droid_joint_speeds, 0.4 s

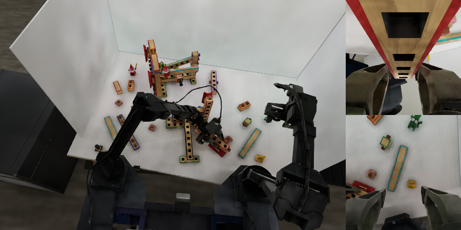R joints -21 -33 40 1 71 -4, 218 -362 267, 18 -7 -98, -30 -95 1, 55. L joints -48 39 12 -79 54 144, 197 -176 70, -42 -71 -57, 78 -60 17, 31. Camera -197 31 996, 50 3 -87, 7 -100 1

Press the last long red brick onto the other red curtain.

[0.00, 0.00, 0.00, 0.00, 0.00, 0.00, 0.18, 0.00, 0.03, -0.01, -0.01, 0.00, 0.02, 1.00]
